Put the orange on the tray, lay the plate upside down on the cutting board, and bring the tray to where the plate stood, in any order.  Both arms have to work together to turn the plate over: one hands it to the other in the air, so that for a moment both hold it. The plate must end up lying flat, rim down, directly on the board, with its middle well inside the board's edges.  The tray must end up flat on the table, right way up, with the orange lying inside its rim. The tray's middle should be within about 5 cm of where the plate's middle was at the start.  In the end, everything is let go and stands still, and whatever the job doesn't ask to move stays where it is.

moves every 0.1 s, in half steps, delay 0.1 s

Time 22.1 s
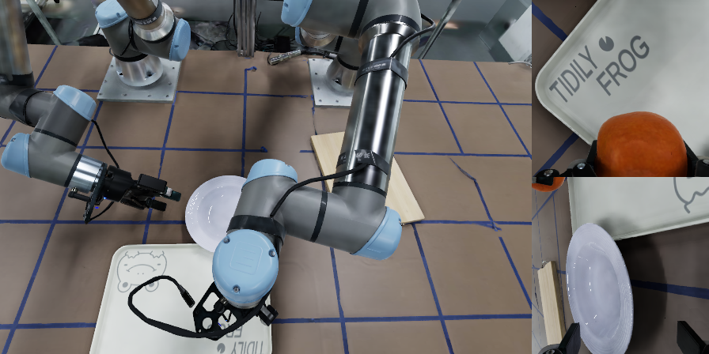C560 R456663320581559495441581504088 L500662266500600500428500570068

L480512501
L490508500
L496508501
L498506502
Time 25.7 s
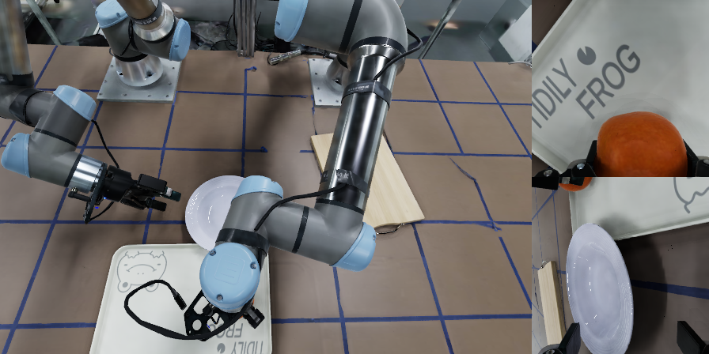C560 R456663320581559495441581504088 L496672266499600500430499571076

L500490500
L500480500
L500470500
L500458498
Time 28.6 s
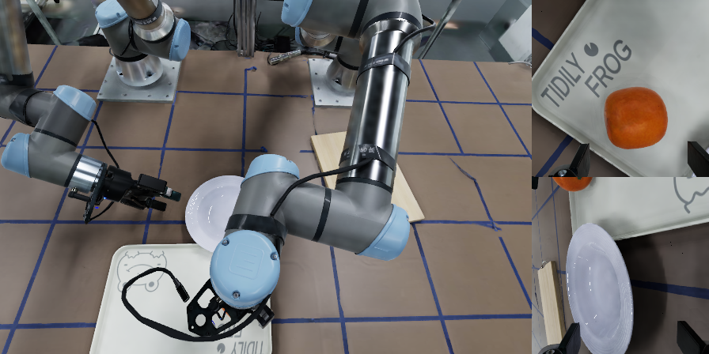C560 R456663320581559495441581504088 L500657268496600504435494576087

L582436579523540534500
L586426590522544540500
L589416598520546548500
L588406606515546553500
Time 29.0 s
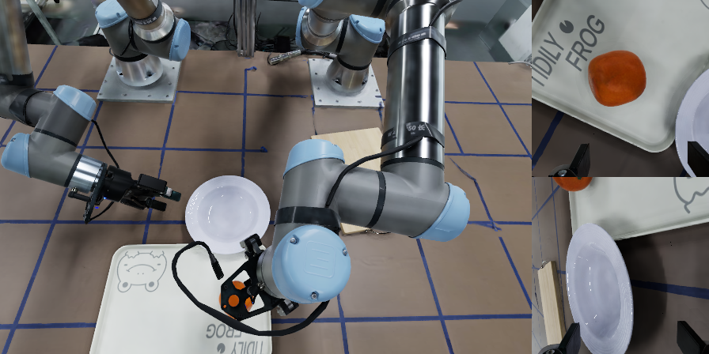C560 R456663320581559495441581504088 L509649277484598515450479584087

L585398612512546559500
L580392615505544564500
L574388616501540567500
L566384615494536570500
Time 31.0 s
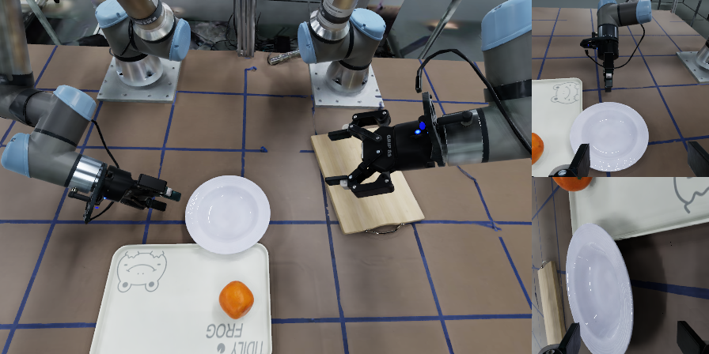C560 R456663320581559495441581504088 L534603318419556518514488598087

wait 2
R502502500500500500460
R504504501500500500460
R510508500500500500460
R516512501
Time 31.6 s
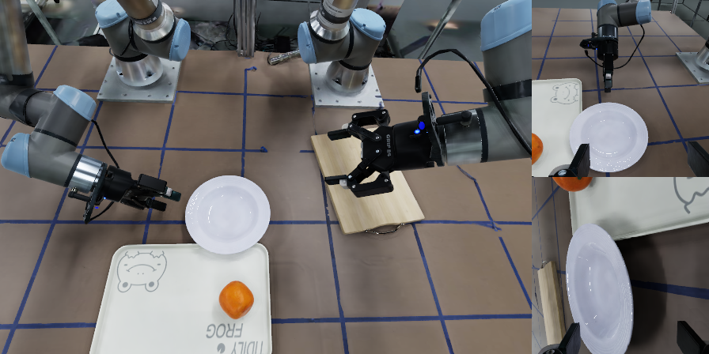C560 R456663320581559495441581504081 L534604318419556518514488598087

R520516499500500500460
R524518500500500500474
R526518500500500500487
R528520501500500500488
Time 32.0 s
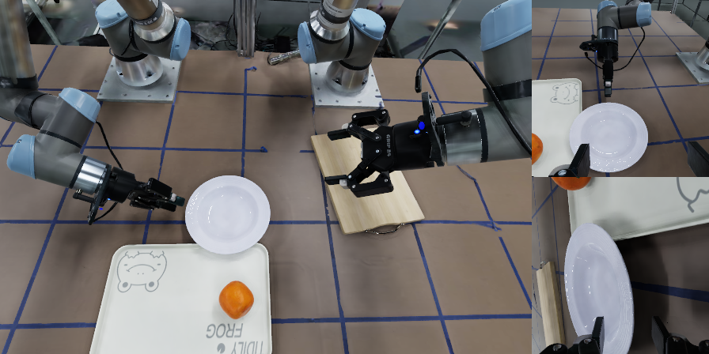C560 R458664319581559495441581504042 L534604318419556518514488598087

R531522499
R533524499
R535524500
R535524500
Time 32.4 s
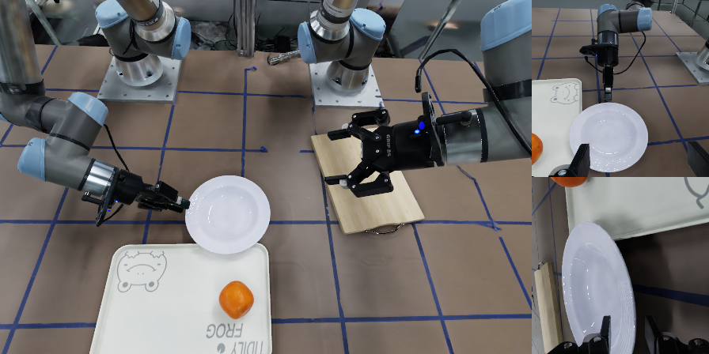C560 R461667319581559495441581503035 L534604318419556518514488598087

R533524499
R531522499
R524518500
R520516499
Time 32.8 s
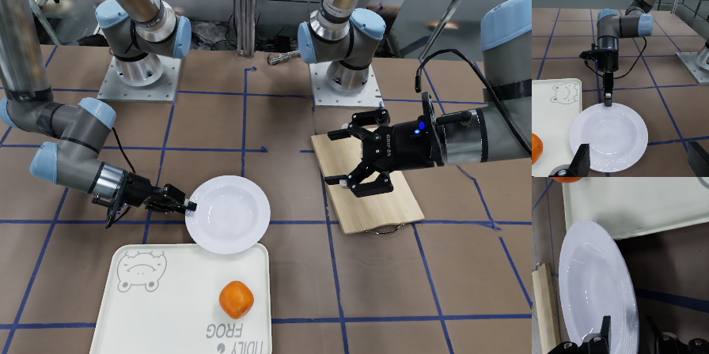C560 R465669319581559495441581503035 L534604318419556518514488598087

R514510500500500500465
R510506502500500500465
R506504501500500500465
R504502501
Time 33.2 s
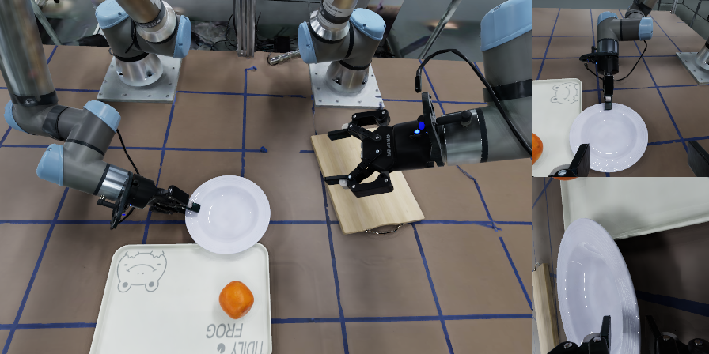C560 R467670319581559495441581503029 L534604318419556518514488598087

R502502502500500498478
R502502502502500500486
R502498502500500498486
R502494502501500496486
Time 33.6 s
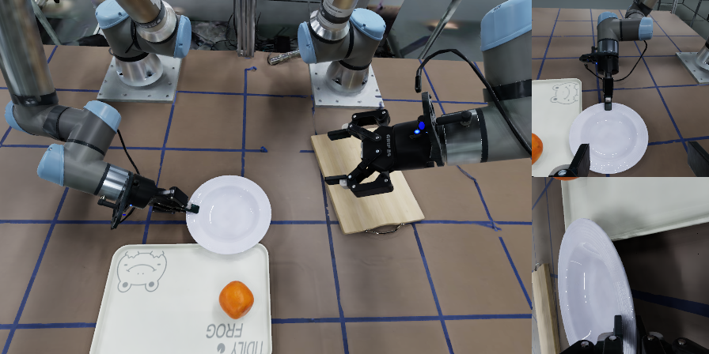C560 R467670319581559495441581503014 L534604318419556518514488598087

R504484501501500492490
R506474501500500490490
R506466499500500488490
R506460499498500486490
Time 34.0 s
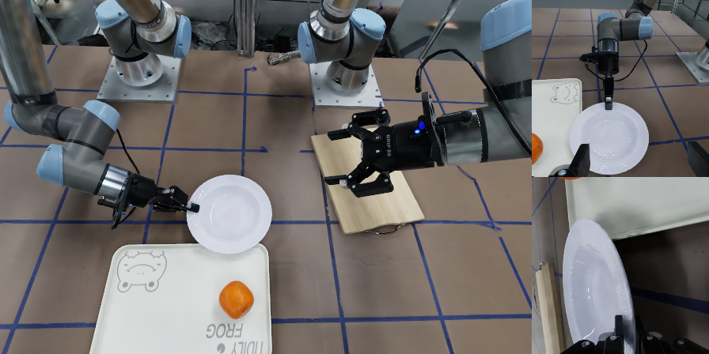C560 R468669319582557495443582504013 L534604318419556518514488598087

R506458499498500486488
R507456497499500484489
R507454497499500484491
R507454497499500484492
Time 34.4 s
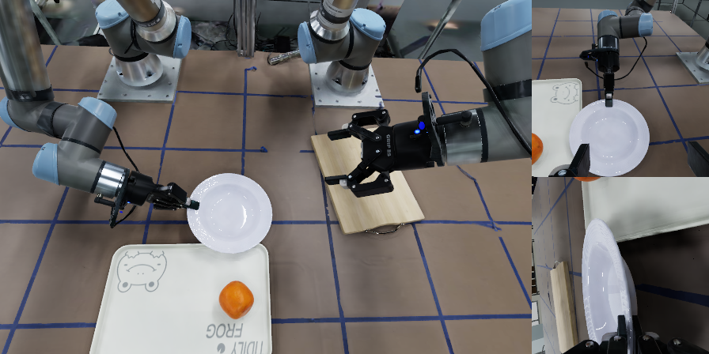C560 R469664319586552495449586503007 L534604318419556518514488598087

R507454497499500484493
R506454499498500486495
R507460497498500488495
R505466497498500489495
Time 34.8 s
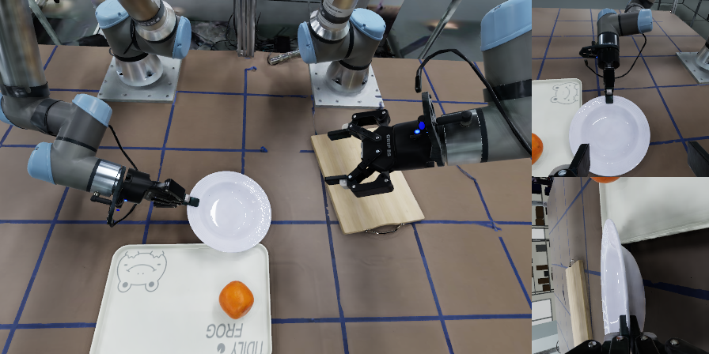C560 R470659319589546495454589503005 L534604318419556518514488598087

R503476496499500492495
R500484498
R500490498
R500494498
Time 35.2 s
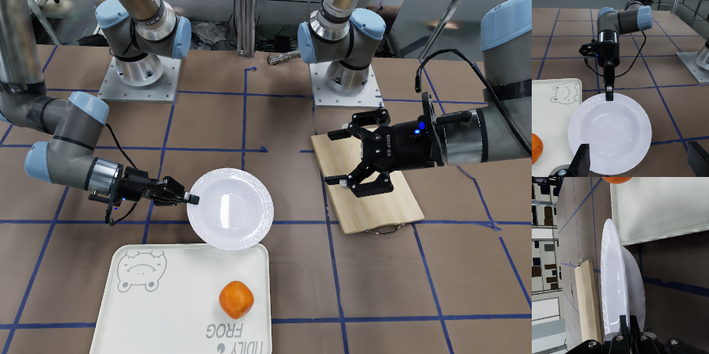C560 R470656319590543495457590503005 L534604318419556518514488598087

R500496498
R498496498
R498498498
R498498498
R498498498
R501498496
R500498498
R500498498
hold
R500496498
R503494496506502501496
R505488493512504500495
R508480489522506502496
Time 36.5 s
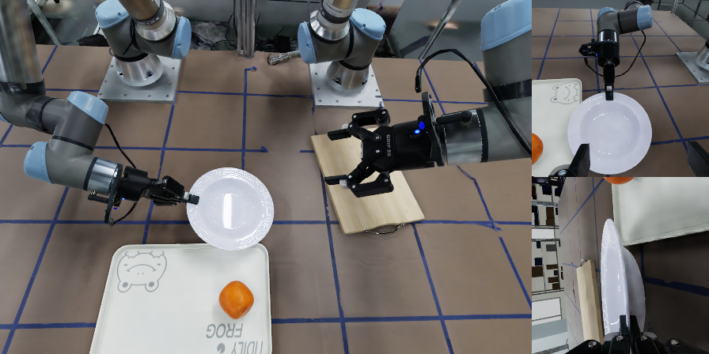C560 R470655319591542495458591504005 L534604318419556518514488598087

R514474488532510501495
R519466485542512503495
R523458484552514505495
R525450482560518506495
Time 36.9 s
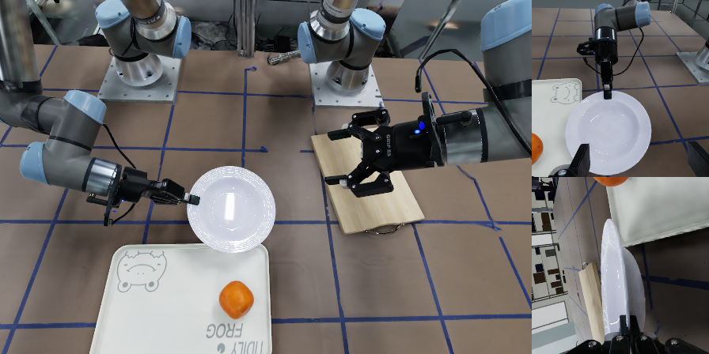C560 R471653318590543497458589516005 L534604318419556518514488598087

R529442483568520507495
R533434483574522508495
R537426486577524511496
R540418489579526511496
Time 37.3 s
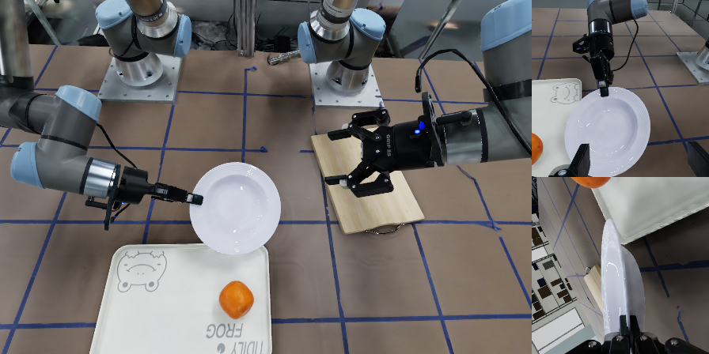C560 R475646315589546502458580543005 L534604318419556518514488598087

R542414493581528514495
R543408495582528516495
R543406499582528518495
R544404505580530520495
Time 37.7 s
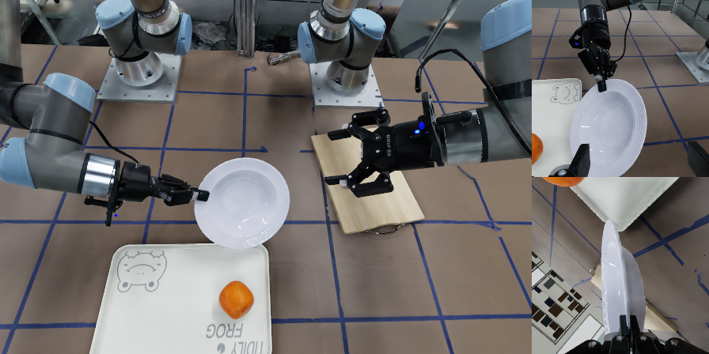C560 R479636314587549508461559571005 L534604318419556518514488598087

R543404509578530519495
R542404513574530521496
R540406517570528520496
R537412519565526521495
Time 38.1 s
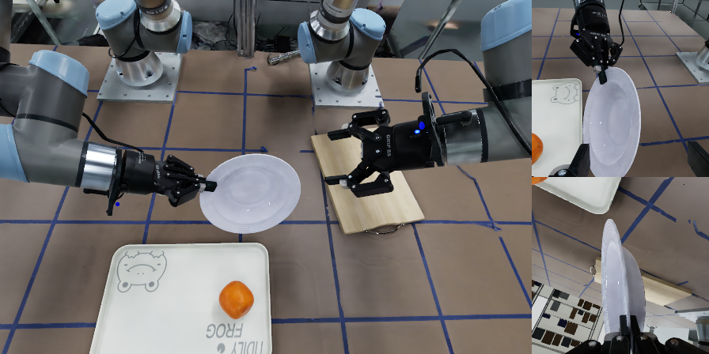C560 R484625315584552514467529590005 L534604318419556518514488598087

R533418522559524520495
R529426521552522519495
R525436520544518516495
R521448518534516514495
